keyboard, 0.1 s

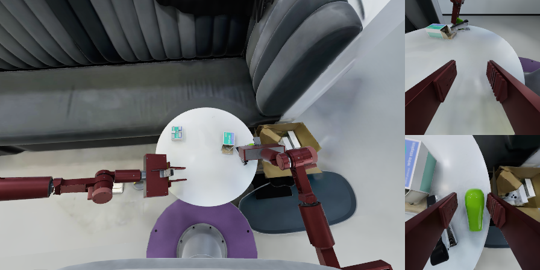R 232 790 245, -4 90 43, 100 0 9, 42. L -84 759 115, 86 50 11, 12 0 -99, 41. Base. Head 0 69. Camera 824, 0 93 36, 100 0 0

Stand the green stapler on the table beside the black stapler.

R> d1 r15 s6 x1 L> x1
